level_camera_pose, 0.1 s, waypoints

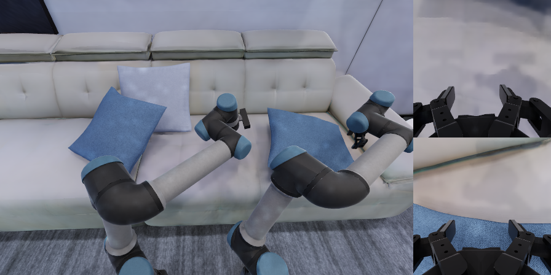R 732 713 736, 15 97 17, -13 19 -97, 75. L 130 693 740, 19 93 32, 15 30 -94, 65. Camera 850, 0 69 73, 100 0 0
R683678434515597517487519403075 L532673435519593532515530406065

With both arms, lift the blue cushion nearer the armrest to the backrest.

R685678435506597524487525404066 L538673440520592533514531406065
